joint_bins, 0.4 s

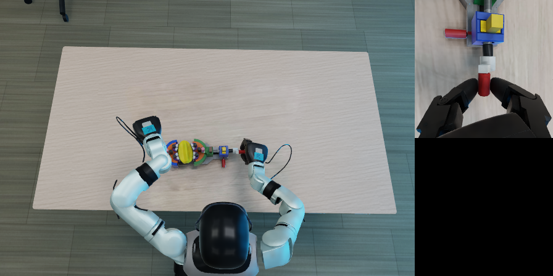R joints -52 -37 65 13 8 42 -36, 357 -94 67, 23 34 -91, 96 7 26, 15, tips -10 72 124, -9 94 123, -47 42 56. L joints -108 73 -91 -10 -12 70 -18, 353 237 257, 1 1 -100, 98 19 1, 21, tips 10 66 126, 11 95 129, 46 40 54. Camera 59 57 1200, 30 0 -95, 3 -100 1

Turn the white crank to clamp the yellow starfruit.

121 134 129 146 127 119 133 0 128 128 128 128 128 128 128 128 128 128 128 128 128 128 128 128 49 128 128 128 128 128 128 128 128 128
